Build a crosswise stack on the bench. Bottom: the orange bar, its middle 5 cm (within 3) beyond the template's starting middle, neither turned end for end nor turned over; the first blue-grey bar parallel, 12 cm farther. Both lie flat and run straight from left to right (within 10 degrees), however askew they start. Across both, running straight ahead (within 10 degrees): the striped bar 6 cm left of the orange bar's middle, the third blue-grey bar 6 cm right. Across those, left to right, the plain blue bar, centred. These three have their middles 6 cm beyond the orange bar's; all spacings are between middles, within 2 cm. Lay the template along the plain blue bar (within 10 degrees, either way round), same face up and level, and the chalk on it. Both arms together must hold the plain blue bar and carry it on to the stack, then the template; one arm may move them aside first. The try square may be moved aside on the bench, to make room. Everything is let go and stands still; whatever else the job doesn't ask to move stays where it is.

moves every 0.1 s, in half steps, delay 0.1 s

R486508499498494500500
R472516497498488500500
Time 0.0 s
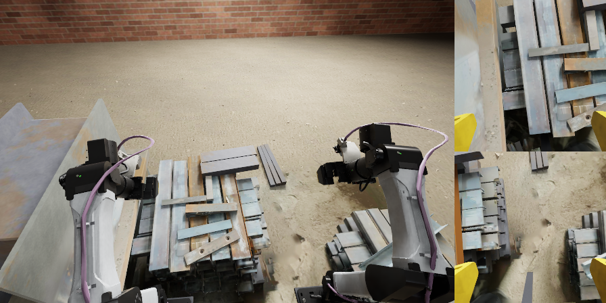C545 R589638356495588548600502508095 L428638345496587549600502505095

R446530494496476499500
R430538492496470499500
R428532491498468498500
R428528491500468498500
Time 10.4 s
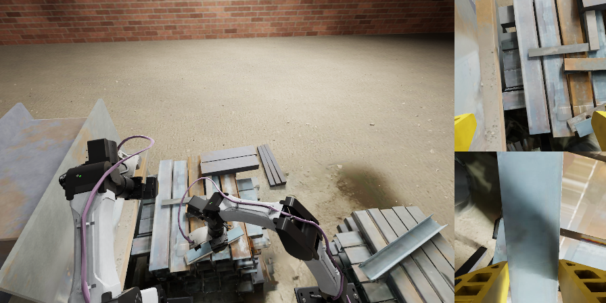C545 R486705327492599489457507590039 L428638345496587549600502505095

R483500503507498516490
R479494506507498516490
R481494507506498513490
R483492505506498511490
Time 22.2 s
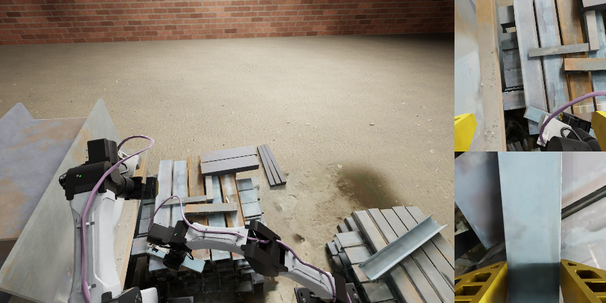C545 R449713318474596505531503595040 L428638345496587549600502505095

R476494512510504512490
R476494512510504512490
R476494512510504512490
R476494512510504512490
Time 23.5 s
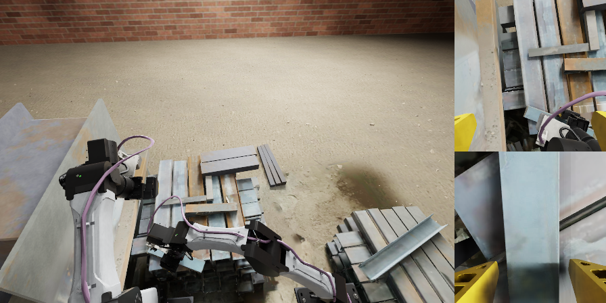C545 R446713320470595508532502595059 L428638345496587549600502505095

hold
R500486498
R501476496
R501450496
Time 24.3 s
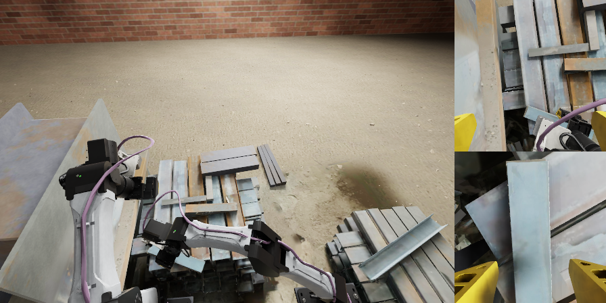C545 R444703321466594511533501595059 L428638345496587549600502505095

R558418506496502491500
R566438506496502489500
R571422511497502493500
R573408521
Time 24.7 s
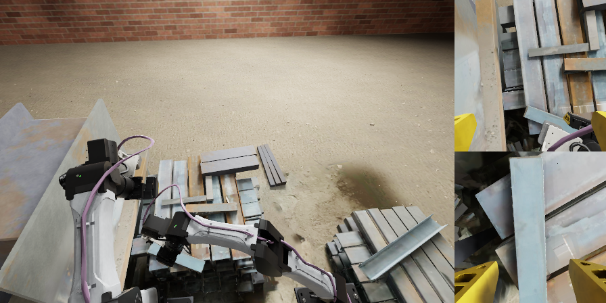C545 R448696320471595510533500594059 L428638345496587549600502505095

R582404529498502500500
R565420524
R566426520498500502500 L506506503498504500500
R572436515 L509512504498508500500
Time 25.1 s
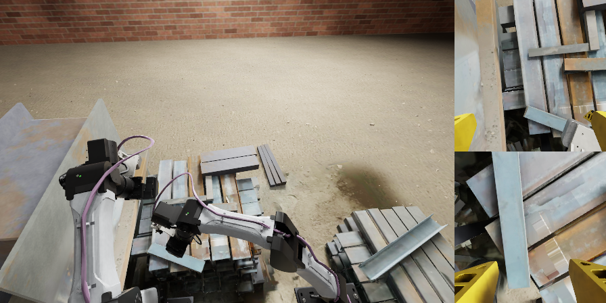C545 R458686324471595511536500593059 L428638345496587549600502505095

R585434515498498498500 L513518506496512499500
R589434522498500500500 L526534511492522501500
R593440525 L538544517490530500500
R586456519498500502500 L539546519490532498500
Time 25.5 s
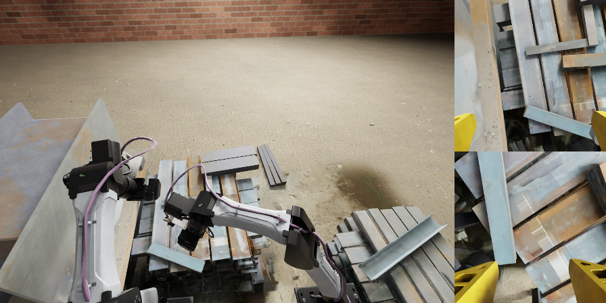C545 R471680328475596512538499592059 L431641345500589546600502496095

R584466519 L539550523490534498500
R580472520497498504500 L542552524490536500500
R572472519 L541548522490534500500
R571470521499498506500 L543550522490536500491
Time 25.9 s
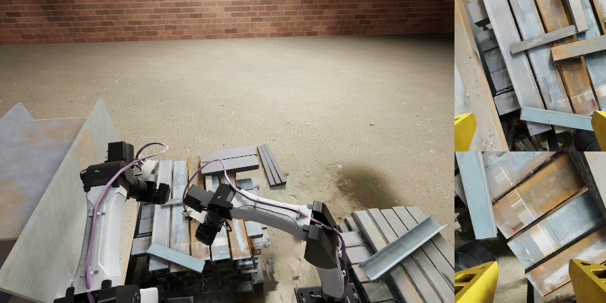C545 R484680331478597511540499591059 L437648347506591541598502482095

R573470521499498506500 L543552522490536500491
R570472517499496506500 L541550520490534500495
R574472519499496506500 L543552520489536502494
R578476518499496506500 L543554520489538502494
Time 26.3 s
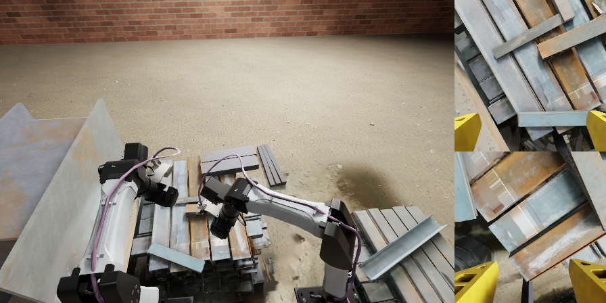C545 R495679336479597511543499590059 L443655350511593534594502465085

R572478515497496506500 L540550517489536502500
R574476515497496506500 L540552517489536502494
R574478515497496504500 L542554518489538504495
R571480511497496504500 L542552514489534502500
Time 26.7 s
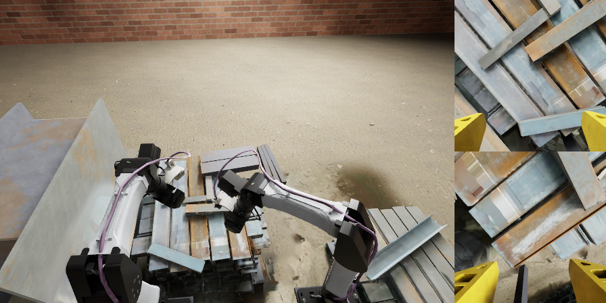C545 R507678340480597511545499589059 L449663353514595527586502449077

R577480512497496504500 L542554514489536504494
R582482509497494504500 L542556514489536504494
R576484506496494501500 L538552513491534504500
R578484506496494501500 L538556513489536506495
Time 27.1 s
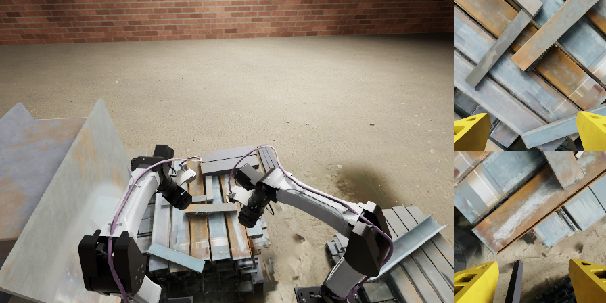C545 R519678344480597512547499588059 L455670356516597520575501434070

R580484506496494501500 L538558513488536508495
R577488502494494501500 L535554510490534508500
R579486502494494501500 L534554512492534511494
R579486500494492501500 L534552514492536511494
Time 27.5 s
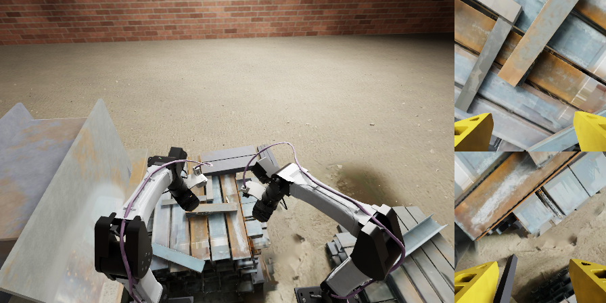C545 R533678350482598512549498587059 L463679359516598512561500421063

R574488497494492501500 L530550514492534511500
R578488498496494501500 L532552516492536513494
R578488496493492503500 L533548520496538513494
R570488494493494503500 L531538522498534512500
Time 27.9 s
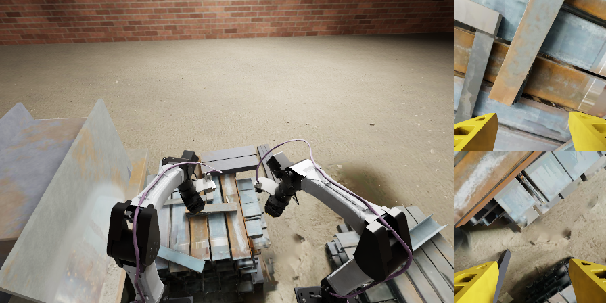C545 R544678353483598512551498586059 L468687360513599506548499412056

R553486489493492503500 L533540520498534512500
R533488484495490503500 L529538519496534511500
R526486482495490505500 L527536517496532511500
R516486480495492505500 L518526511496524509500
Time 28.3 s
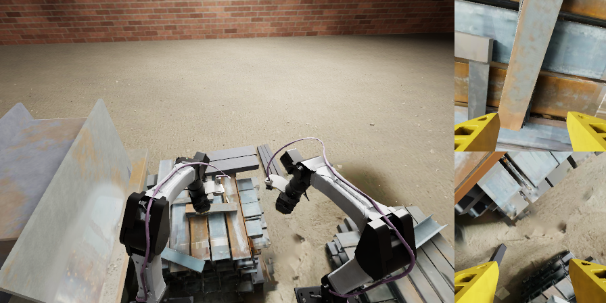C545 R553678356485598511551498586059 L474693364509600503532500405055

R512486480495494505500 L515516509496522509500
R502486478495494505500 L515508509496522509500
R500486478495496505500 L519506509496522509500
R502486478495496507500 L514510499494520511500
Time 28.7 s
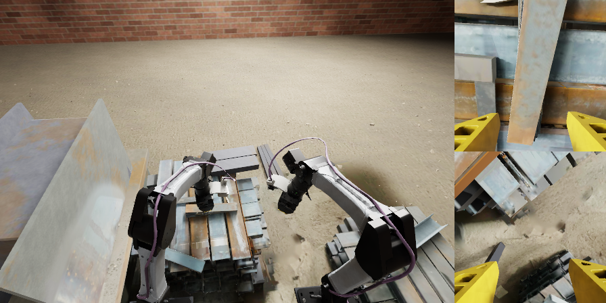C545 R554678356485598511550498587059 L478695368506600504520503402055

R500486478497496508500 L511512494492518511500
R501486482497496506500 L504510491490514508500
R500490488 L503508494490512508500
R499498492 L503506494490514510500
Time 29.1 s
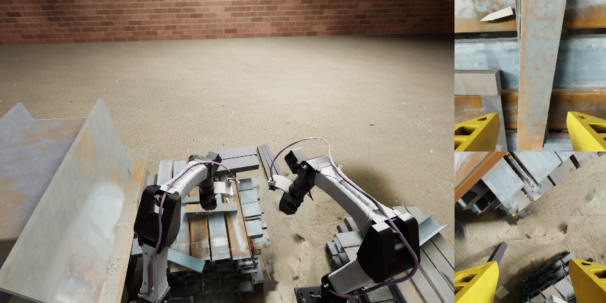C545 R554676353482598510548500588059 L481696368504600504512503401055

L505506493490514510500
L502508488490510508500
L497508485491506506500
L493506484491504506500
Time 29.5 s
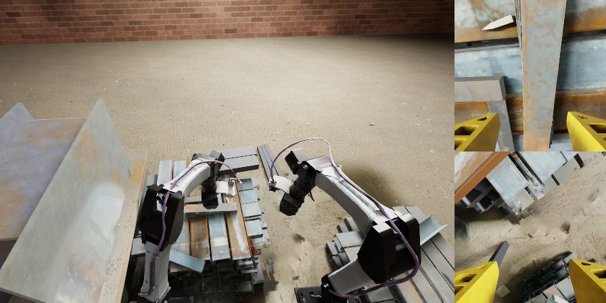C545 R554676353482598508548501588059 L482696369503600504508504400055

L492506486491502506500
L492508486491502506500
L494506487491502504500
L496506489493502505500
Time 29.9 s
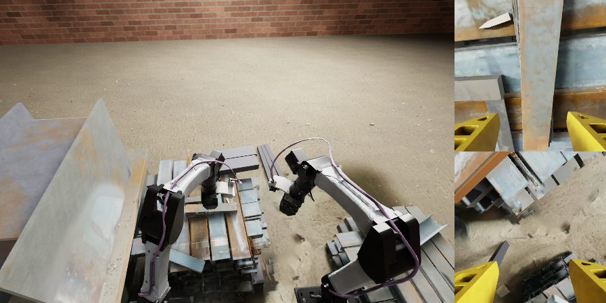C545 R554676353482598509548501588059 L482696369502600502507502400055

L497504491
L499502496
hold
hold
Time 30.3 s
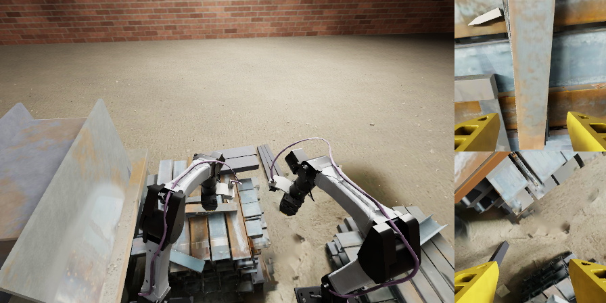C545 R554676353482598509548501588059 L481697368500600500506500400055

hold
hold
L498530502
L497554504500502498500
L495560503
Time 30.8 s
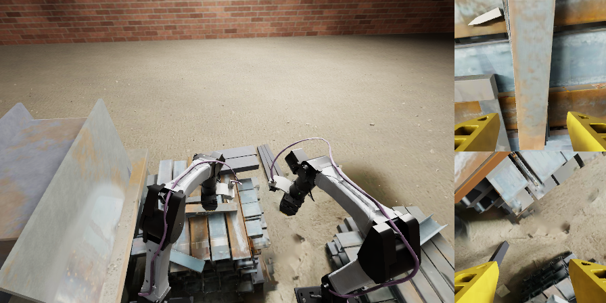C545 R554676353482598509548501588059 L481698368500600500506500400055

L496564501
L499556504
L501548506
L501544504
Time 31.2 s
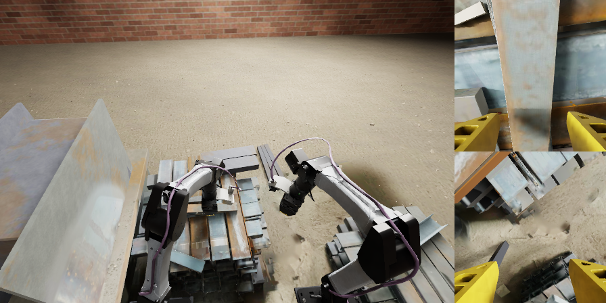C545 R554676353482598509548501588059 L481706367499600499504499400055

L499538504
L500532502
L498528500
L498528498
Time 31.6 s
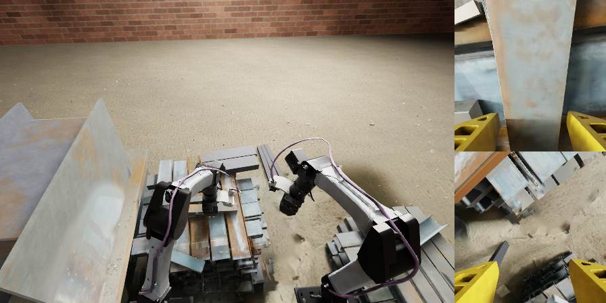C545 R554676353482598509548501588059 L481711368500600500504500400055

L497530495
L497532495
L497526495
L496518497
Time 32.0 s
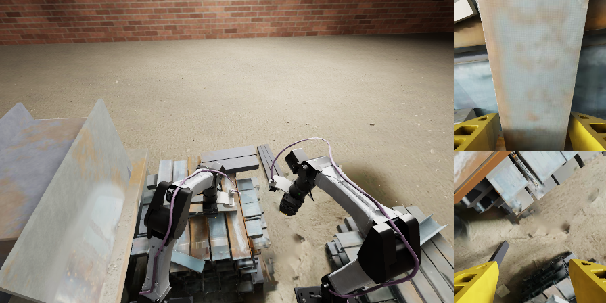C545 R554676353482598508548501588059 L481713368500600500504500400055

L498512498
L497512495
L497512495
L497512495
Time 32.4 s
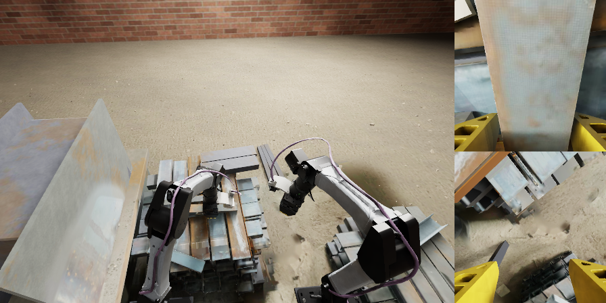C545 R554676353482598508548501588059 L481714368500600501504501400055

L497508495
L497508495
L497508495
L497508495498500500460
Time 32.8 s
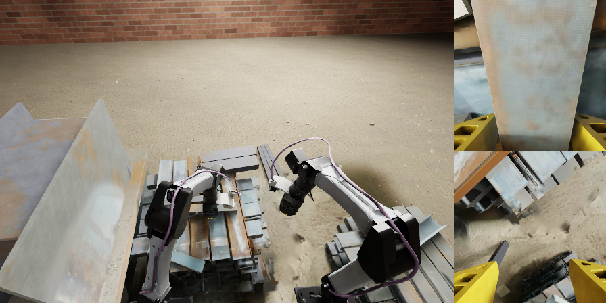C545 R554676353482598508548501588059 L481714368500600500504500400055

L497506495498500500460
L496506497498500500461
L496506497498500500461
L496506497498500500461
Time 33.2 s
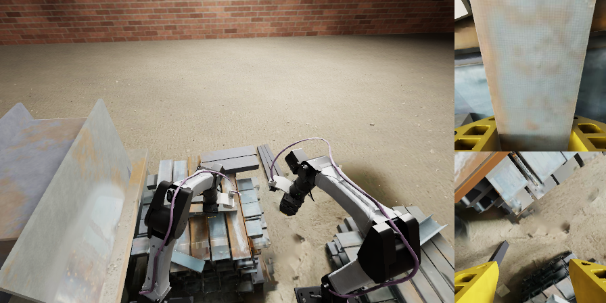C545 R554676353482598508548501588059 L481714368500600500504500400041

L496488497
L496470497
L496438497
L496408497
L494390491500502500490
L491376492507504497490
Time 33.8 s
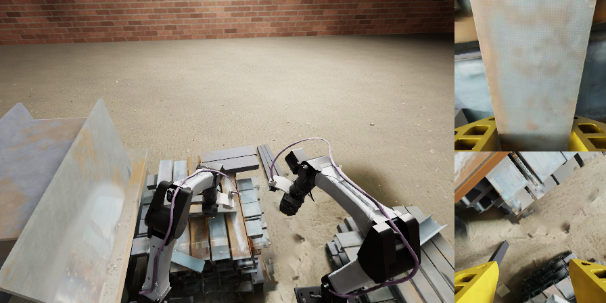C545 R554676353482598508548501588059 L481713366499600496504496400041

L478390474511508496490
L464394453513512494490
L459402446516514493490
L456414441516516493490
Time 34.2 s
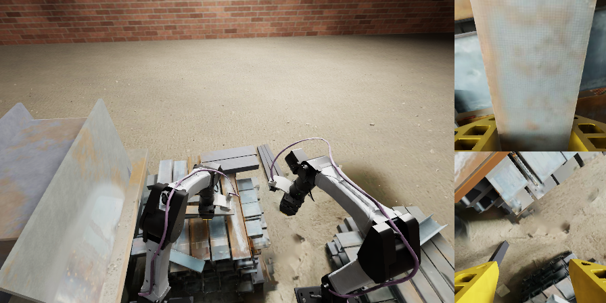C545 R554676353482598508548501588059 L477708359497600493500493400041

L459428446516518493490
L459438444518520493490
L475440469518514493490
L475440471519516493490
